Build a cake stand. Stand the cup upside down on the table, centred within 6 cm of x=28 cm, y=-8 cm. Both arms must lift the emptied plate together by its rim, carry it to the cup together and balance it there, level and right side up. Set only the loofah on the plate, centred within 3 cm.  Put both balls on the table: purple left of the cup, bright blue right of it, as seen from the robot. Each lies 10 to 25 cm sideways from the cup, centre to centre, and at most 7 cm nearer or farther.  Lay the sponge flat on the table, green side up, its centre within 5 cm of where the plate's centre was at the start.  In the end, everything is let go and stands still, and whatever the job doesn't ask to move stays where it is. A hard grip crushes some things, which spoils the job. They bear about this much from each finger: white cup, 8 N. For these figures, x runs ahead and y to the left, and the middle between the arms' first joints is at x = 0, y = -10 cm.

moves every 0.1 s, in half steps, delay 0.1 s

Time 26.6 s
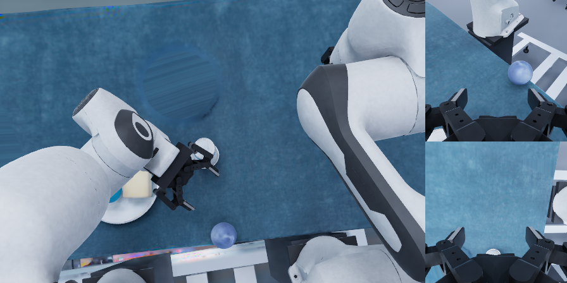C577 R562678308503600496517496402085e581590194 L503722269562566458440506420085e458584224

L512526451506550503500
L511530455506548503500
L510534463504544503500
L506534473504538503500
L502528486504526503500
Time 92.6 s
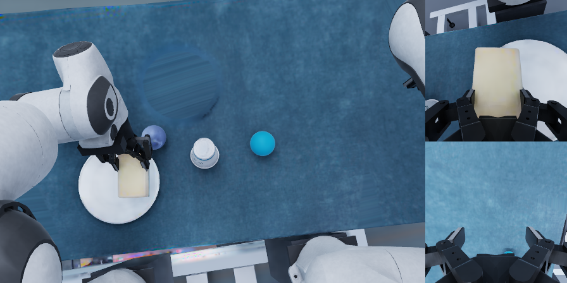C577 R597677329500600500517500402085e581584213 L459731284518585450402518495055e446587236

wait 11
L500488512505490509490
L499472522511480518490
L497458530518472527490
L495444532521468534490
L494438527522468538490
L495438521524468540490
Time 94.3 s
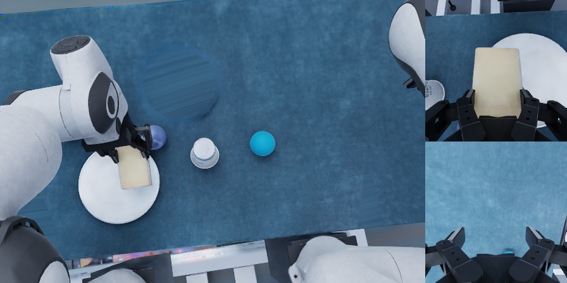C577 R597677329500600500517500402085e581584213 L459728290516589457402511484055e449586233

L495438521524466540490
L495438521526464541490
L492440523526464541490
L490444525526464541490
L488450526526464543490
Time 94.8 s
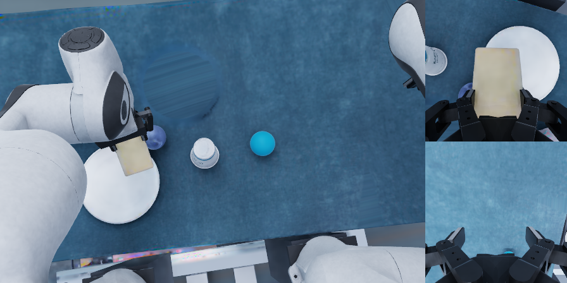C577 R597677329500600500517500402085e581584213 L459718298502597474408492461055e459583220

L483454528524466542490
L483460532524466542490
L481464533522468542490
L480470539522468540490
L479472543522468538490
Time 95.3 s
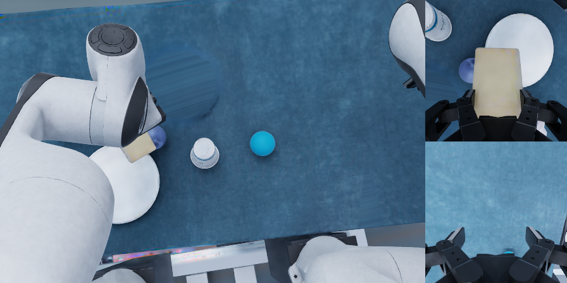C577 R597677329500600500517500402085e581584213 L458711304485598486422479441055e466583214

L480474550523468536490
L481478554521470536490
L483484556521470534490
L487492559519470531490
L489500559519468531490
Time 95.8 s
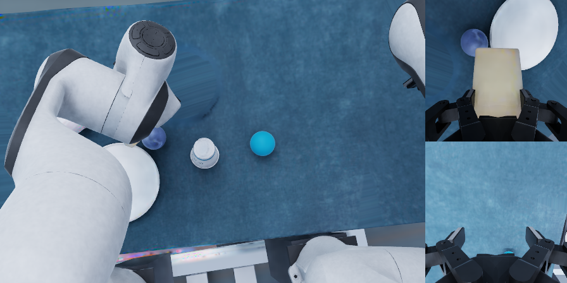C577 R597677329500600500517500402085e581584213 L456708312465594495440474424055e467584216

L489504559518466529490
L489508559518466529490
L489512559518464529490
L489518559519462531490
L491524559521462532490
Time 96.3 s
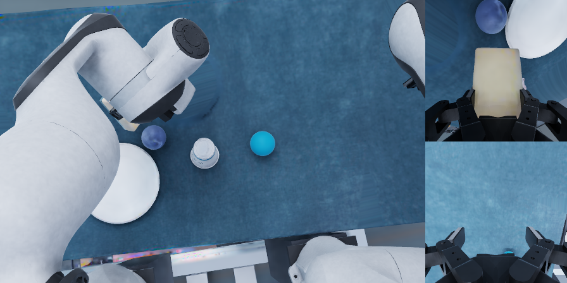C577 R597677329500600500517500402085e581584213 L454709320448585499461475412055e457585230

L493532560521462532490
L493536560523462534490
L488542561522460538490
L488544561524460540490
L486546561524460540490
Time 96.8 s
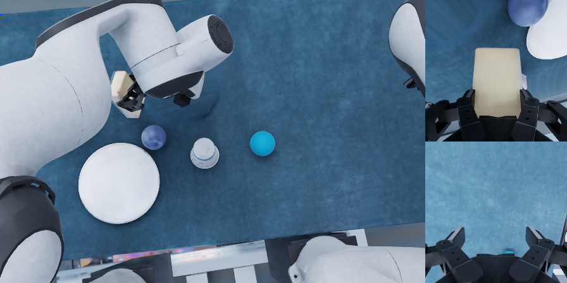C577 R597677329500600500517500402085e581584213 L454715328433575496486482403055e446594250

L486544561524462540490
L484542560524462542490
L485536558524464542490
L486522548519474533490
L488520539514484525490
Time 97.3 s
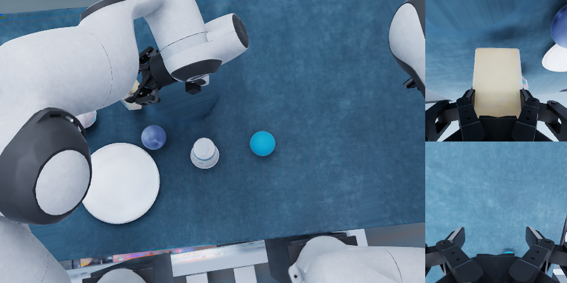C577 R597677329500600500517500402085e581584213 L453725334422561488510494401055e447609268

L487514530509490518490
L484508526508494515490
L484500524508496513490
L484498522508498513490
L487498520508500513490
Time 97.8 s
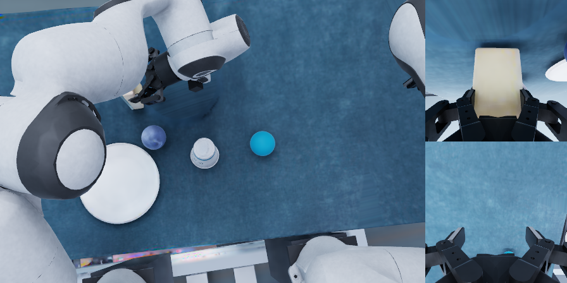C577 R597677329500600500517500402085e581584213 L454731336421559485516496401055e449616274

L487498520508500513490
L487498520506500513490
L487498520506500513490
L486498522506500513490
L487496520506500513490
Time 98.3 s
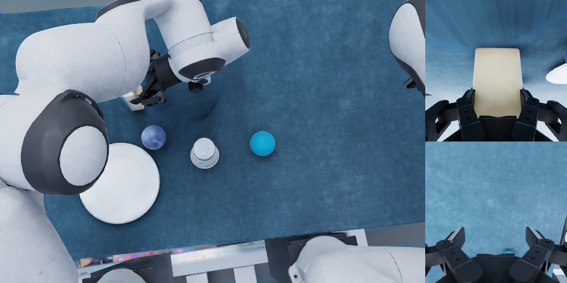C577 R597677329500600500517500402085e581584213 L454733336420558485516496401055e449617275

L487496520506500511490
L487496520506500511490
L487496520506500511490
L487496520506500511490
L487496520506500511490
L487496518507500509490
